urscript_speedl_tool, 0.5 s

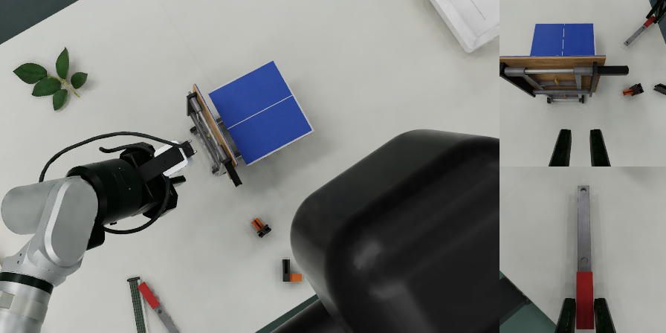R 289 1137 92, -48 87 16, 31 0 95, 16. L -127 985 142, 54 79 29, 47 1 -89, 17. Camera 1167, 0 99 16, 100 0 0

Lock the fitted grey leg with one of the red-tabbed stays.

speedl(in_tool([0.016, 0.000, -0.025, 0.00, 0.00, 0.00]), a=5) # right
rq_move(255) # right
speedl(in_tool([0.000, 0.000, 0.000, 0.00, 0.00, 0.00]), a=5) # left
rq_move(206) # left
